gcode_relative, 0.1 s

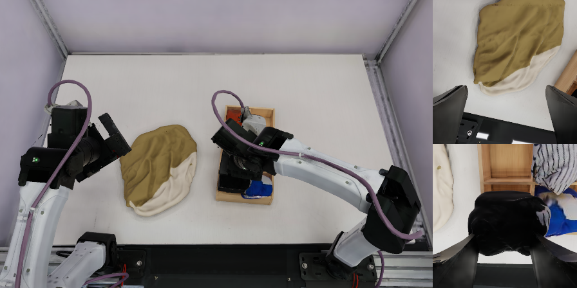R 216 -35 132, 46 11 -88, -8 -98 -16, 51. L 214 278 221, 64 3 -77, 43 -84 32, 86. Camera -171 13 947, 50 1 -87, 2 -100 0

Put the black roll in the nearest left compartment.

T1 G91 G1 X-0.5 Y-0.1 Z0.3 A0.2 B-0.1 C0.0 S10.4
T2 G91 G1 X0.0 Y0.0 Z0.0 A0.0 B0.0 C0.0 S87.2
